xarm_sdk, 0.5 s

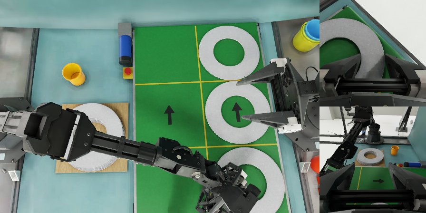R -7 -183 273, -3 99 -12, 100 3 2, 67. L -235 -193 50, -48 -53 -70, -74 67 -1, 48. Camera -160 -4 769, 28 0 -96, -4 -100 -1
right.set_servo_cartesian([-7.2, -183.1, 272.9, 172.5, -82.9, 99.1])
right.set_gripper_position(850)
left.set_servo_cartesian([-234.6, -193.4, 50.3, -179.2, -45.8, -132.9])
left.set_gripper_position(611)

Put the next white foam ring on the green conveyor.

right.set_servo_cartesian([-7.2, -183.1, 273.1, 172.7, -83.0, 99.0])
left.set_servo_cartesian([-234.3, -192.4, 47.4, -178.8, -45.6, -133.6])
left.set_gripper_position(481)
